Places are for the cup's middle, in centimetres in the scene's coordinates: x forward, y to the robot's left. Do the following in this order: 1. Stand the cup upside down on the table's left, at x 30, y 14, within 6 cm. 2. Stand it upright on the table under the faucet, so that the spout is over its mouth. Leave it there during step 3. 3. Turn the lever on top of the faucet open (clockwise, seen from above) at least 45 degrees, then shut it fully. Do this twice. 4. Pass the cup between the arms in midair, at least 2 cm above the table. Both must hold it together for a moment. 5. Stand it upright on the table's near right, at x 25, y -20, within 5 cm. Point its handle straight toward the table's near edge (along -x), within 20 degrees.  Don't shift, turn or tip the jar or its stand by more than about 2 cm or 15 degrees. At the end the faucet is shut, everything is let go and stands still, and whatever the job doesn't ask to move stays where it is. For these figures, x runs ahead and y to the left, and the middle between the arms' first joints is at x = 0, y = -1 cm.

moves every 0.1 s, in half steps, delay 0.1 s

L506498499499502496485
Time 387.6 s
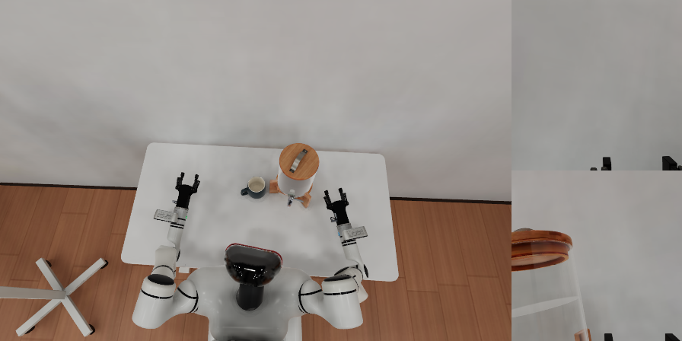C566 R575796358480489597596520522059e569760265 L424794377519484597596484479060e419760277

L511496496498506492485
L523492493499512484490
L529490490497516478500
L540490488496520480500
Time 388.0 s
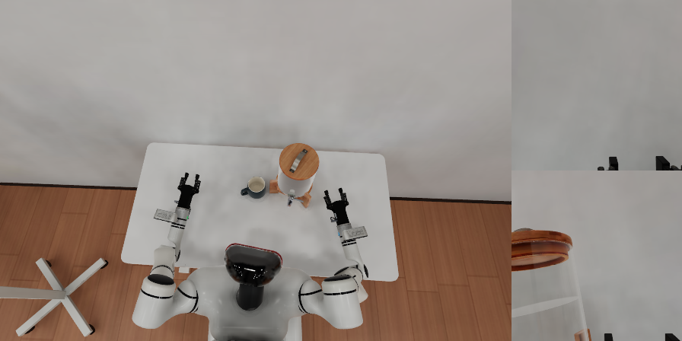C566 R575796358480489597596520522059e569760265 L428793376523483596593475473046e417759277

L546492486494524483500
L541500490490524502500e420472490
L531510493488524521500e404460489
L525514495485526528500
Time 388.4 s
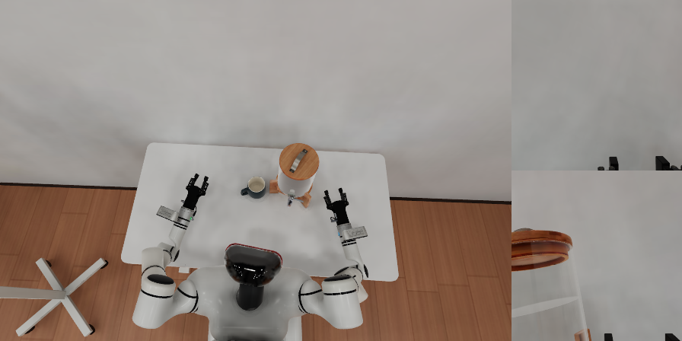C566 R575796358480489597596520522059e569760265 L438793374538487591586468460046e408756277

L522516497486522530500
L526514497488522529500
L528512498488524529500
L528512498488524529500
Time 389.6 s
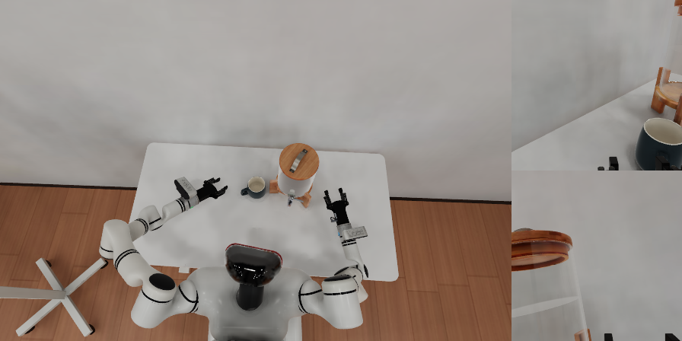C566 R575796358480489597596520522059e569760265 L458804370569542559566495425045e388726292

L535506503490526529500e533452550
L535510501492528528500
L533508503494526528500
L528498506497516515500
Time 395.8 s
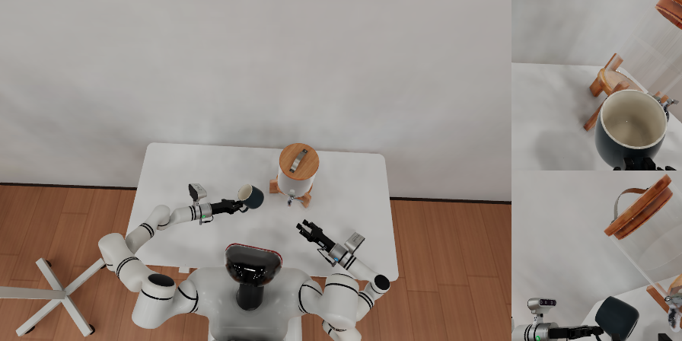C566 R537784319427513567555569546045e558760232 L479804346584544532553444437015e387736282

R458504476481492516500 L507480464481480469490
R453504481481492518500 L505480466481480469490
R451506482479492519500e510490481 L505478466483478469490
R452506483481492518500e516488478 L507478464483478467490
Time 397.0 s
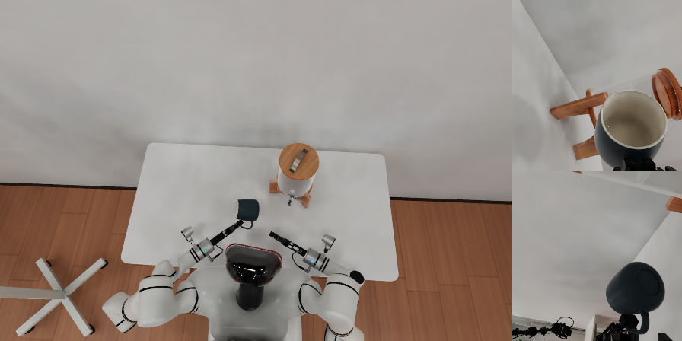C566 R508789311415505552514598513045e558758227 L480796325578509562522404486015e395751241

R447512503482498520500e513500505 L501476467485478468490
R456510513486500513500 L501476477488482474490e524500458
R459504519491500508500 L501480485492488481490
R461500518497500505500 L498482492497492486490
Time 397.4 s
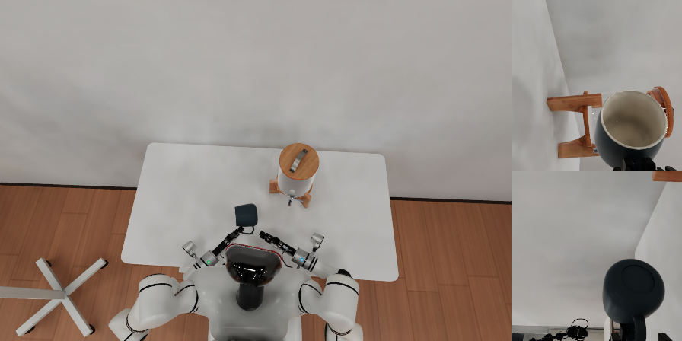C566 R498791312414501551502600502045e558759228 L481794318570503571506400498015e402752230

R466502515496500503500e514502509 L499482494500494490490
R479500508e528498506 L500486498501496494490
R492502510 L500488500
R490502510 L500486502
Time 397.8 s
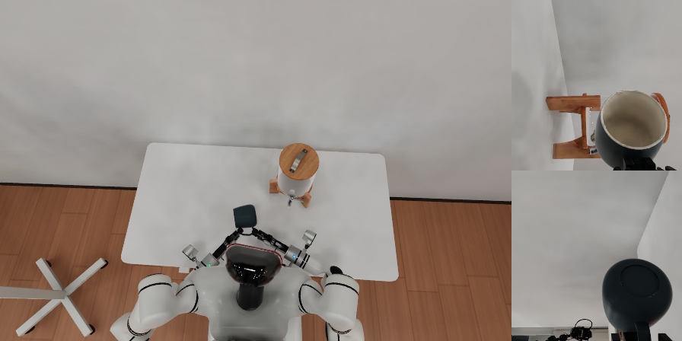C566 R492791314414500551500600500045e559759230 L481793317568502574502400501015e403752228

R483498508 L500486502
R485498507e521500512 L500488502
R486500509e527500513 L500488502
R492502510 L500492502
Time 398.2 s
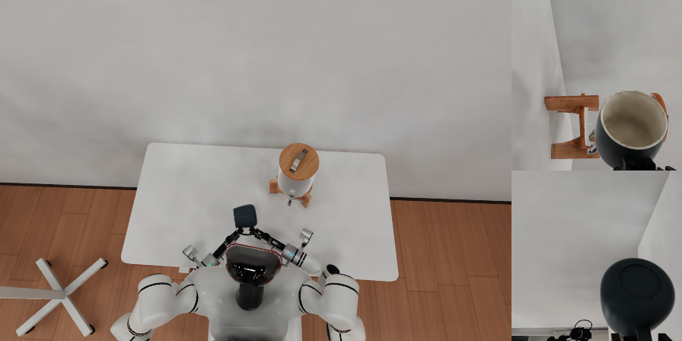C566 R489791316414500551500600500045e560760231 L481792317568501574501400500015e403752228

R491502508 L500494502
R493500504 L500496500
R496498501e512500508 L498498500
Re511500506
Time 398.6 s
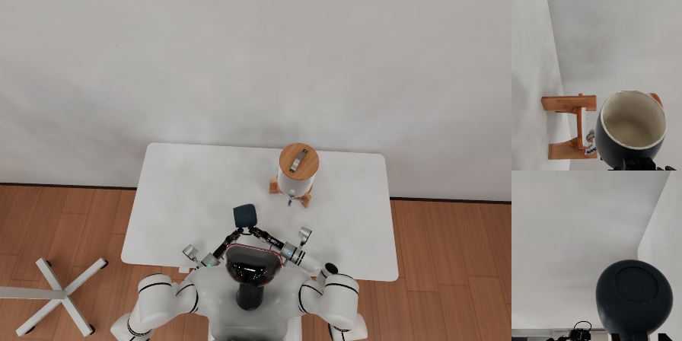C566 R488791317414500551500600500045e562760232 L481791317568500574500400500015e403752228

hold
hold
hold
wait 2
R504500501502500500460
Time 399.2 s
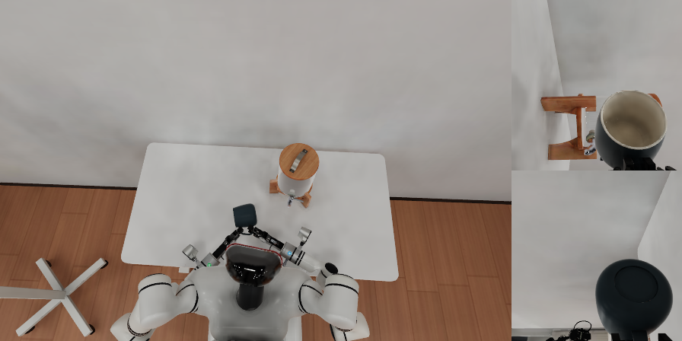C566 R488791317414500551500600500045e563759232 L481791317568500574500400500015e403752228

R509500502502502502460
R507500503500502502469
R502500502500502500486e511498502
R502500502500500500486e511498502
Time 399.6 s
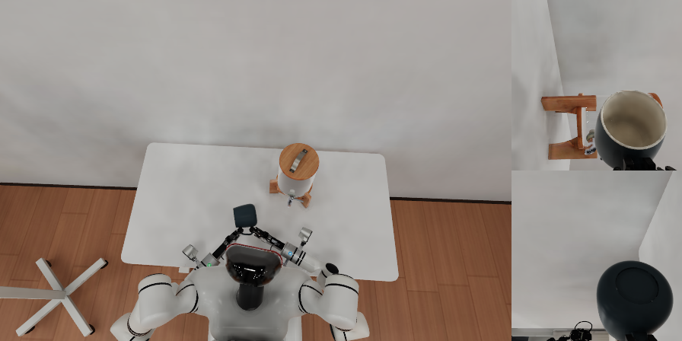C566 R489791317414499552500600501015e563759232 L481791317568500574500400500015e403752228

R502500502500500500486
hold
hold
hold
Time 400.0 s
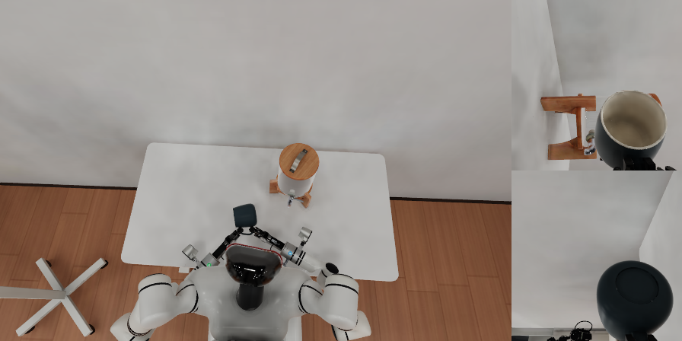C566 R489791317414499551500600501015e564759233 L481791317568500574500400499015e403752228

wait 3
L500500500498500500531
L500500500498500500531
L500504500500500500524
R495494497 L500508498498500500507
R497494496 L502504500
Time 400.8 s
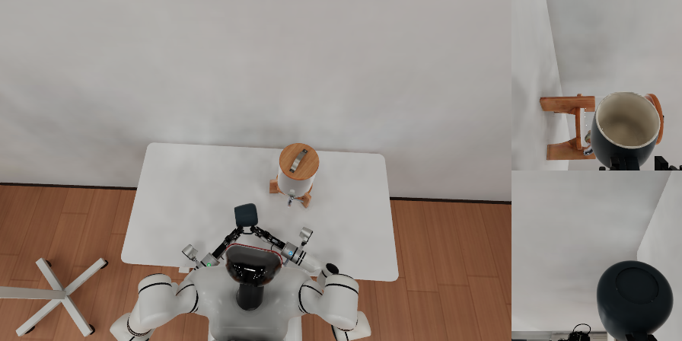C566 R490792318415500552501600500015e564759232 L480791317568500574500400500043e403752228

R497496496
R498496498
L494502493
L489502486
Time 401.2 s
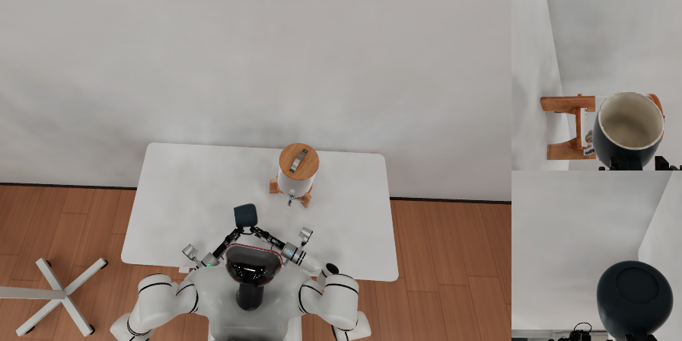C566 R489791318415500552500600501015e564759232 L481791318568500574500400500044e403752228

L481502479
L479502476
Re522496506 L479502476
Re524496507 L479502478
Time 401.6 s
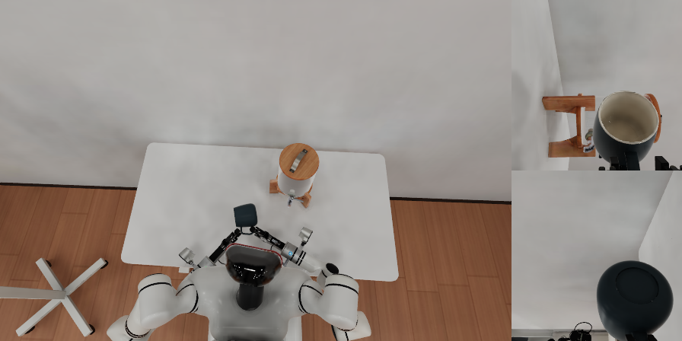C566 R489791317414499552500600501015e564759233 L477791314567500574500400500044e402750226

R503504504501498496490 L481502479
R498506502505496493490 L484502481
R493508504512490487490 L486502482
R491512506516486480490 L487502484
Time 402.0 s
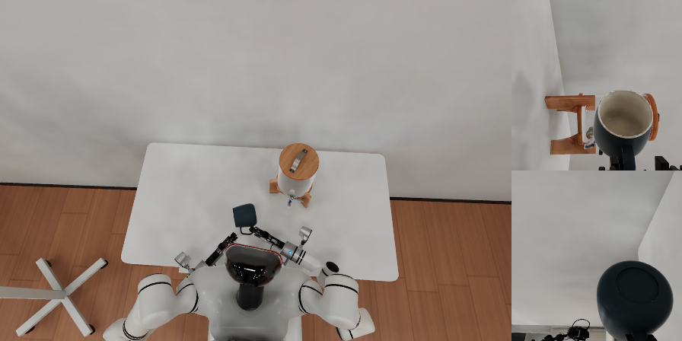C566 R489791318413501549503600503015e567759235 L474791310567500574500400500044e400748224

R487516507521484475490 L487502484
R487516507523482475490 L487502486
R488516509523482475490e541492551 L489502488
R488516511523482473490e544490552 L489502488
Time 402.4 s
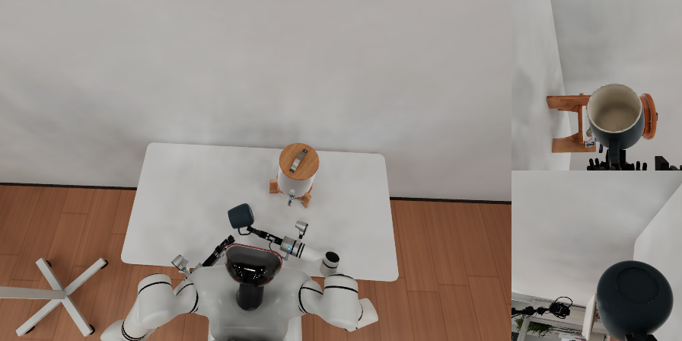C566 R486794319409509540518597519015e572759241 L472791308567500574500400500044e400746223

R488516509523480473490 L491502488
R489518508523480473490 L492502489
R487518507523480473490 L494500493
R487518507523482473490 L497500496
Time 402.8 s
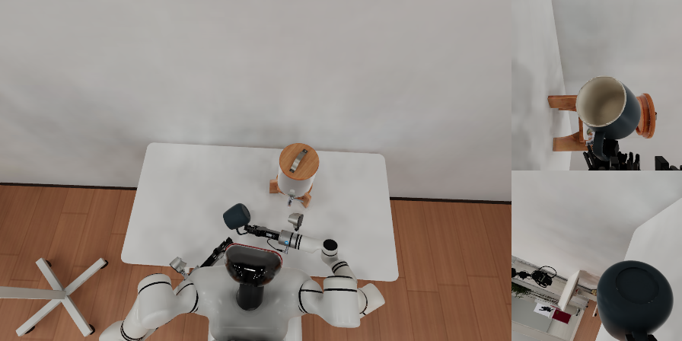C566 R484797320407519531530589535015e577758250 L470791306567500574500400500044e399746222

R488518509525482472490
R489518508525480474490
R490516510523480475490
R488516509523482473490
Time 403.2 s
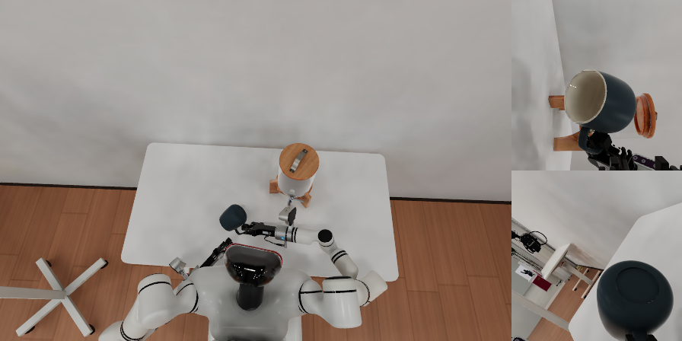C566 R481801322408534522540573555015e581755260 L470791306567500574500400500044e399745222

R488516511525482472490
R490516512527480474490
R491516514525480474490
R490514512525482474490
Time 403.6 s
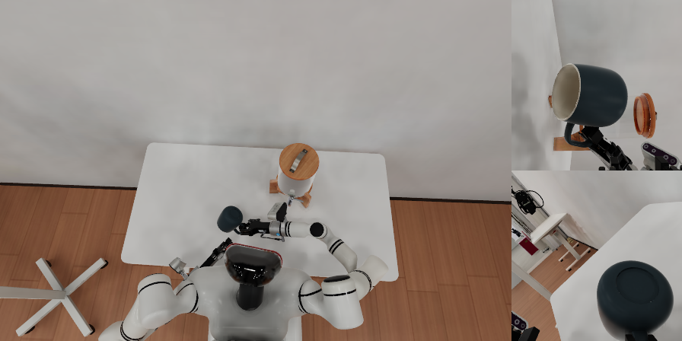C566 R479804323413546516543558569015e583752269 L470791306568500574500400500044e399745222

R490512512527480474490
R491512514527480474490
R489512515527480474490
R488512513528480476490
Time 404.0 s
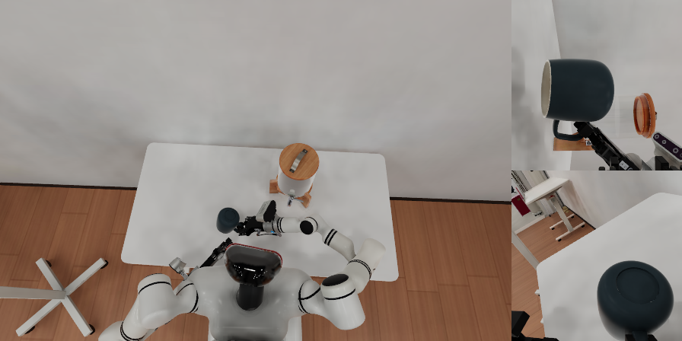C566 R476808324422561513542536583015e582747282 L470791306568500574500400500044e399745222

R486512513528478476490e476488540
R486512509525478474490
R481514506526478476490
R480518504526476476490
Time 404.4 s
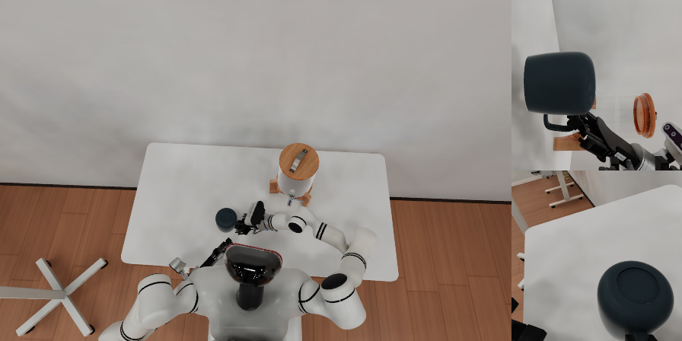C566 R475812327432571515537516592015e578745289 L470791306568500574500400500044e399745222

R487526499515484485490
R491524498507492496490
R495524495
R495518495500496502490
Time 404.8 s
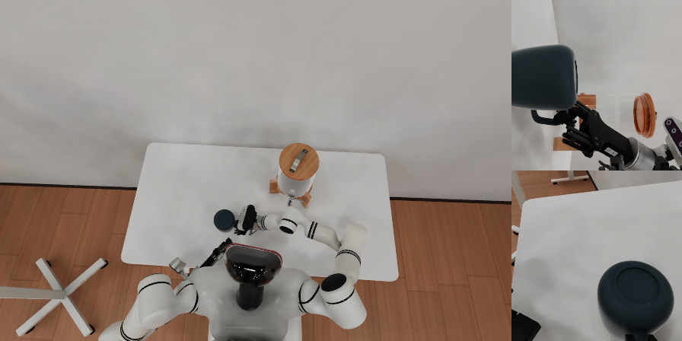C566 R473817328439577518529501596015e572745293 L470791306568500574500400500044e399745222

R495514495
R495512495502496500490
R495512495
R495514497
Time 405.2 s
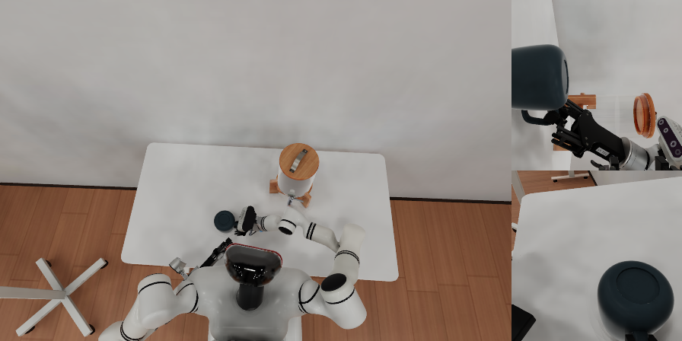C566 R473820328439578517528501596015e571746292 L470791306568500574500400500044e399745222

R497510496
R497504495e499504496
R499502494
R499502494
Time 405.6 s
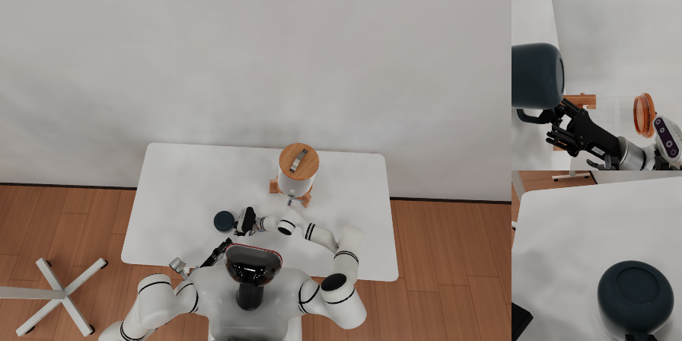C566 R472821328439577518528500596015e570747292 L470791306568500574500400500044e399745222

R501502496
R501502496
hold
hold
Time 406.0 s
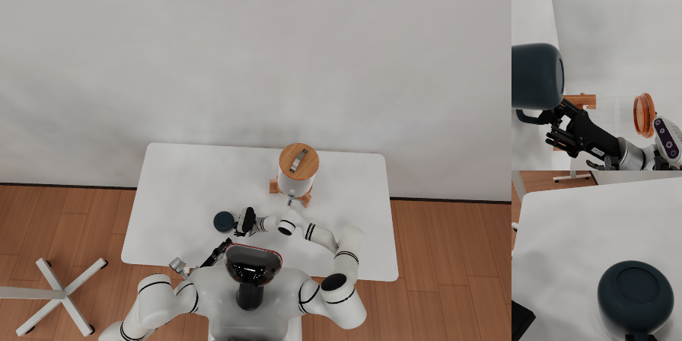C566 R472822328439577517527500596015e570747292 L470791306568500574500400500044e399745222

hold
hold
R500500500500498500530
R500500500500500500530
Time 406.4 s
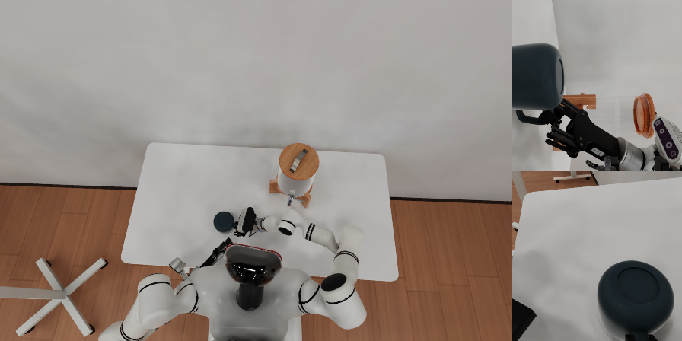C566 R472822328438577517527500596017e570747292 L470791306568500574500400500044e399745222

R500500500500500500524
R502502498502500500506
hold
hold
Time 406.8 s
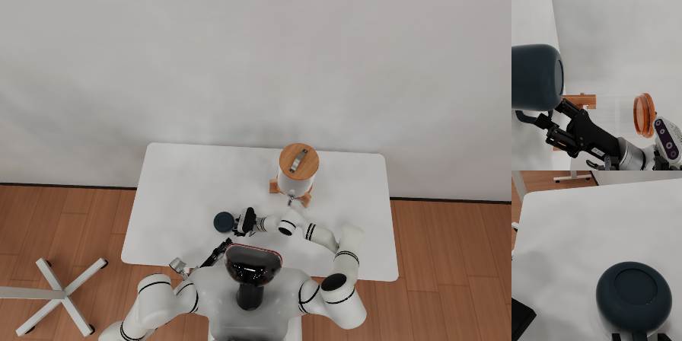C566 R472822328438577517527500596043e570747292 L470791306568500574500400500044e399745222

hold
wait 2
R506492499
R514484497
R528470498
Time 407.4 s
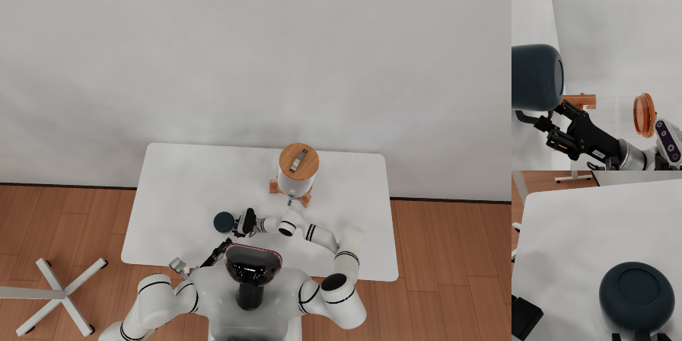C566 R472821327438577517526500596043e571747291 L470791306568500574500400500044e399745222

R538460496
R527474501
R515494505
R505500503
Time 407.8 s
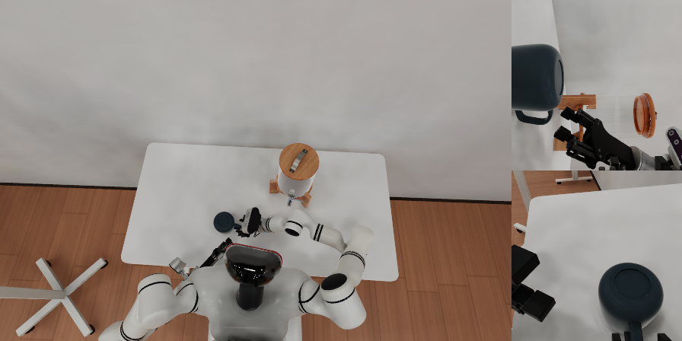C566 R477815326438577517526500596043e576744291 L470791306568500574500400500044e399745222

hold
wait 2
R495506505
R489514506
R484516503
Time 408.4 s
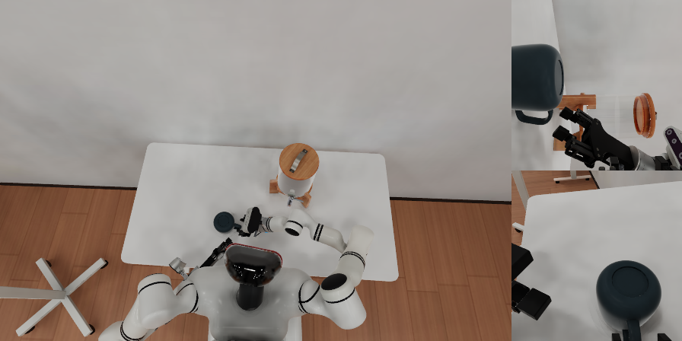C566 R477816327439577518528500596043e576744291 L470791306568500574500400500044e399745222

R482512500
R484510501
R486510503
R486510503
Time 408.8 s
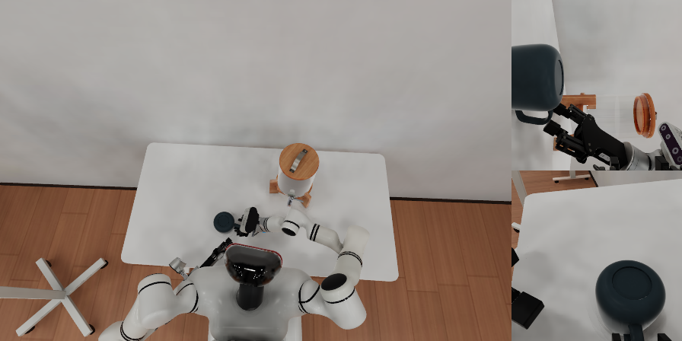C566 R475819327439577518528500596043e573746291 L470791306568500574500400500044e399745222

R486510501
R486508501
R492504500
R496500499
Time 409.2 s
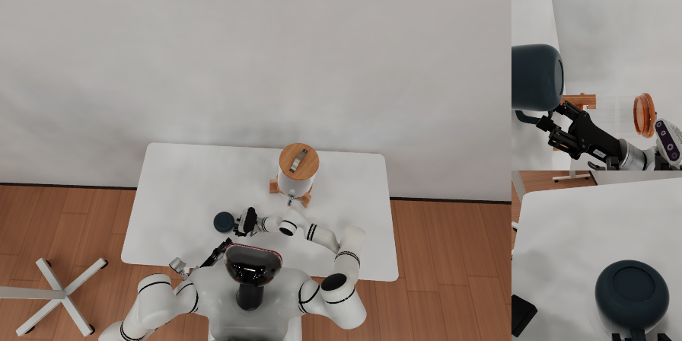C566 R473821328439577518528500596043e571747291 L470791306568500574500400500044e399745222

R496498499
R496498499
R496498499
R498498498
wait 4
R498502498500500500460
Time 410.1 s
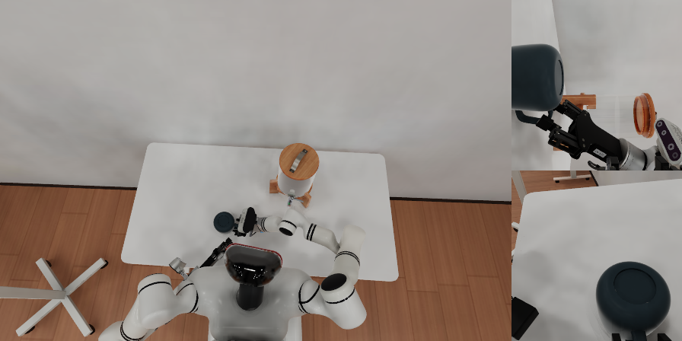C566 R473821328439577518527500596043e571747291 L470791306568500574500400500044e399745222

R494504499500502502460
R496502499500502502470
R500502498498500500486
R502502500498500498486
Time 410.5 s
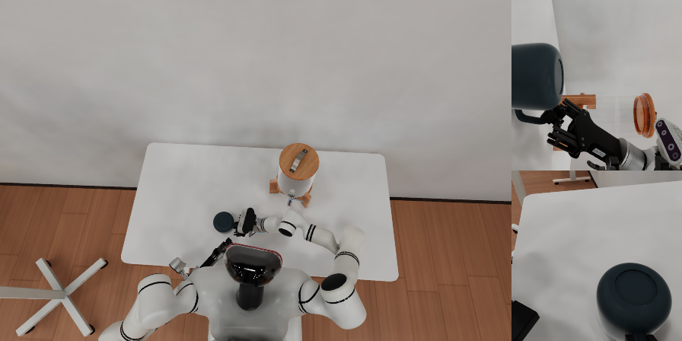C566 R472821328438576518527499596015e571747291 L470791306568500574500400500044e399745222

R502502500500500498486
hold
hold
R502490500
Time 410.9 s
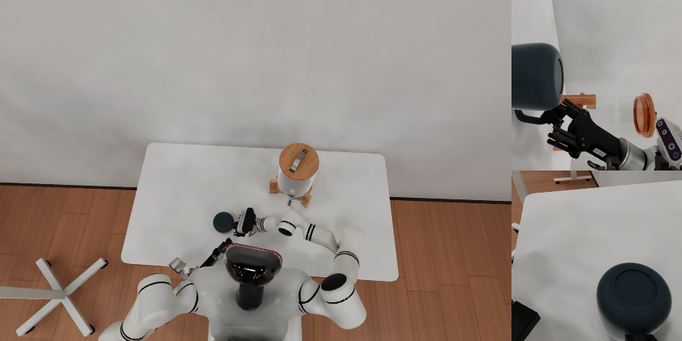C566 R472821328438577518527500596015e571747292 L470791306568500574500400500044e399745222

R502476500498502500490
R502452502494506509490
R501434504491510516490
R508452498484516522490
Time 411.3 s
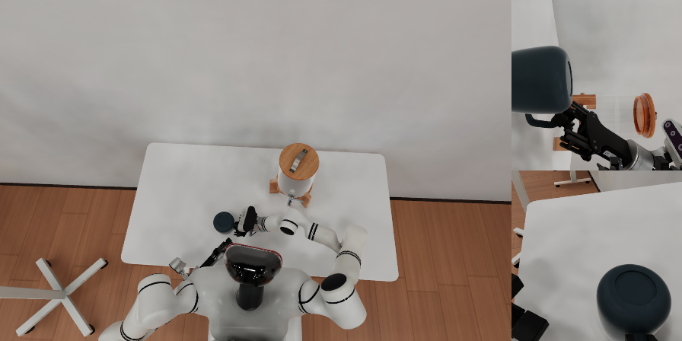C566 R472817327437576516528503596015e572746292 L470791306568500574500400500044e399745222

R511474496481518524490
R513482495477520525490
R510478500477520527490e524514456
R510478500477522527490e518520451
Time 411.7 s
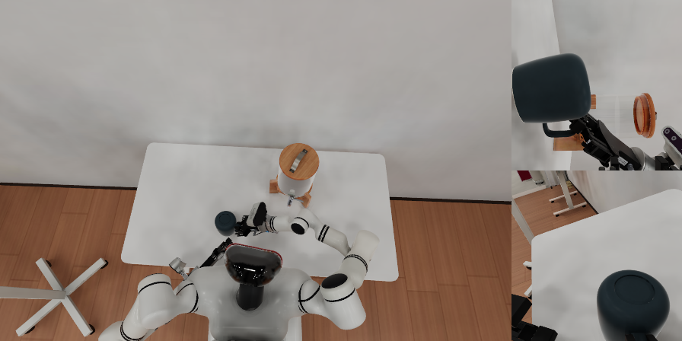C566 R475810325427567514537523590015e580746286 L470791305568500574500400500044e399745222

R509480496475522528490
R507478494475520528490
R508478500475522528490
R507478496475522528490
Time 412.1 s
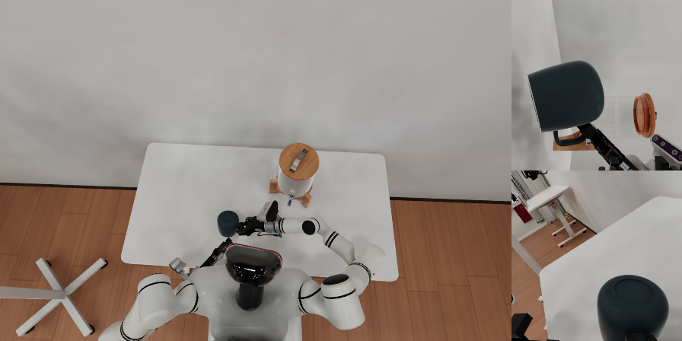C566 R477806324418555514543544579015e583749276 L470791305568500574500400500044e399745222

R508480490475520528490
R509478492475520528490
R509480494475520528490
R507478494477520529490
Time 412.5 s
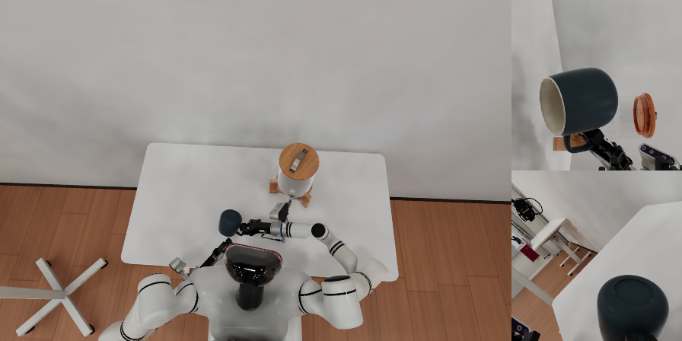C566 R479803323411542518543564564015e582753266 L470791305568500574500400500044e399745222

R507478492476520530490
R506476491475520528490
R507476492477520527490
R509478494477518527490 L502500502
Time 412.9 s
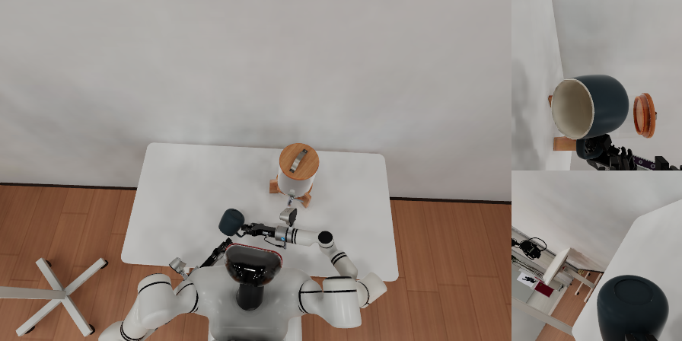C566 R481800321407529525537580546015e580756256 L470791305568500574500400500044e399745222

R509478494477518527490 L503500505
R509476494477520529490 L506500509
R509476494477520529490 L511500512
R509476496477518527490 L514498518
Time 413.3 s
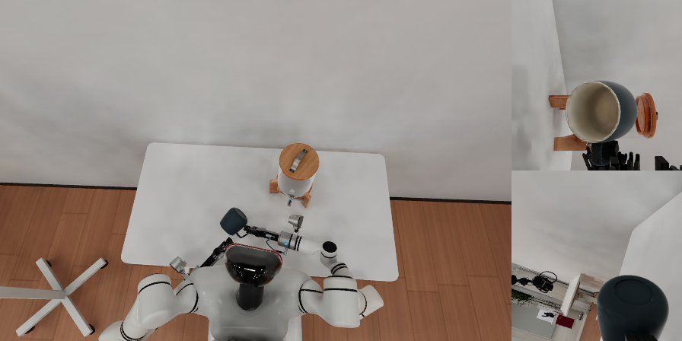C566 R484797319407517534527592528015e576758247 L470791306568500574500400500044e399746223

R509474496477518529490 L517498521
R511476494479520529490 L520498527
R511478494479518527490 L520500528
R505482497487510517490 L514498520
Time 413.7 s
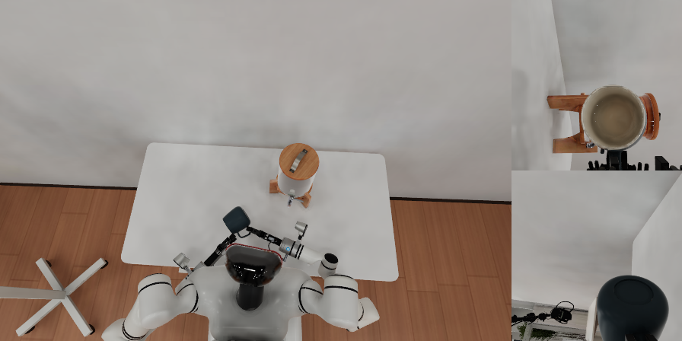C566 R486794318410506544512599510015e571759240 L474791310568500574500400500044e400747224

R502484498492508512490 L511498516
R502484498492508512490 L512498518
R502484498492506512490e505496493 L514498518
R502486498494504511490e510496498 L511498514
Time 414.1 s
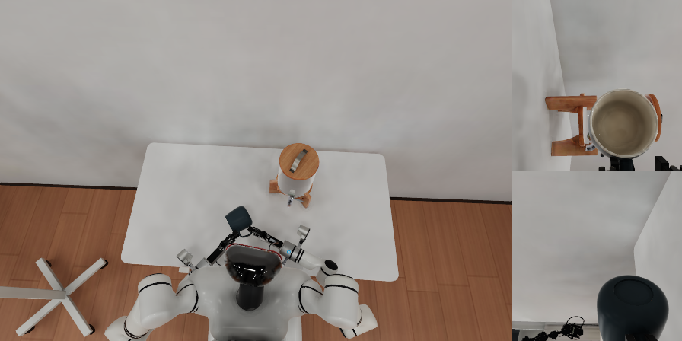C566 R487793318413503549504600502015e569759236 L476791313568500574500400500044e401749226

R502490500497502507490 L509498514
R500492500 L509498514
R495492497 L510496516
R495494497 L507496515
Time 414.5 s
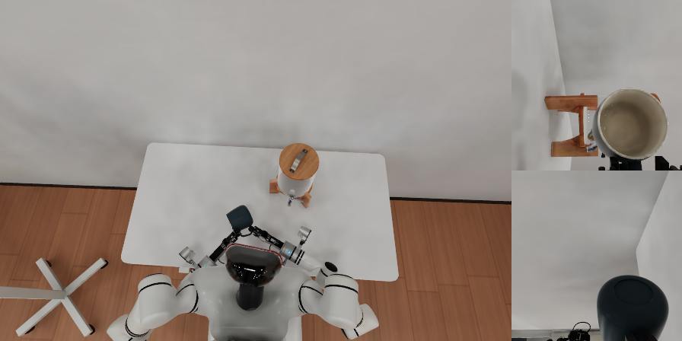C566 R488792318414501551500600499015e570758235 L478792315568501573500400501044e402750227

R495494495 L502494510
R495496495 L499494506
R497496496 L499494506
Re509498504 L499494506
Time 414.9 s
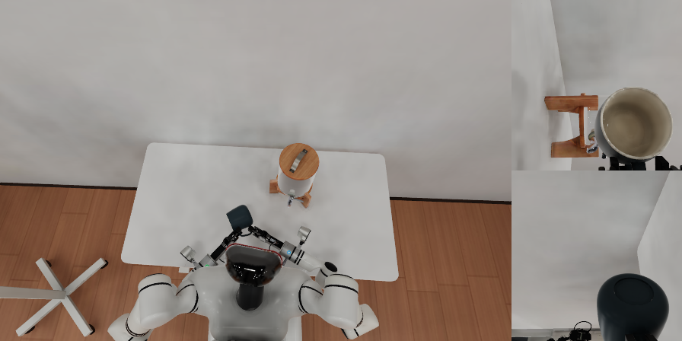C566 R488791318414500551500600499015e570758236 L479792316568501573500400501044e402751227

L499494506
L501496504
hold
hold
